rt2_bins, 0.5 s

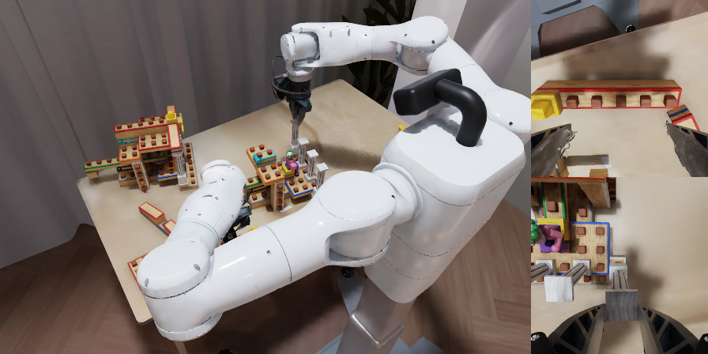R 531 -124 191, 0 -1 -100, 98 -22 0, 28. L 347 271 111, 25 -7 -96, 28 96 1, 86. Camera -238 542 957, 57 -40 -71, -58 -82 0

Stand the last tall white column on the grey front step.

0 129 131 125 129 128 128 255 128 128 128 128 128 128 4
